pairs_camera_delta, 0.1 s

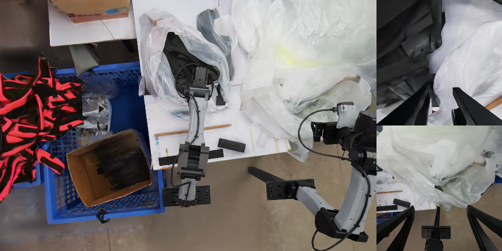R 474 -6 961, -6 -39 92, 100 -7 4, 98. L 16 -129 1223, -12 -9 99, 32 94 12, 34. Camera 2019, 1 -4 -100

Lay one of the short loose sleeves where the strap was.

R: position x=+0 y=+0 z=+0 rotation rx=+0.1 ry=+0.0 rz=+0.0 grip=+1 | L: position x=+0 y=+14 z=-70 rotation rx=+4.6 ry=+1.7 rz=+2.0 grip=-4
